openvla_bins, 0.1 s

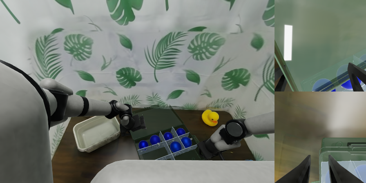R 313 291 640, -3 65 76, -95 22 -22, 27. L 1 209 729, 43 58 70, 89 -40 -21, 88. Base. Camera 708, 0 -71 -71

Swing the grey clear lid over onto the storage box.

125 127 130 130 127 130 78 128 126 130 130 128 126 251 128 128 128
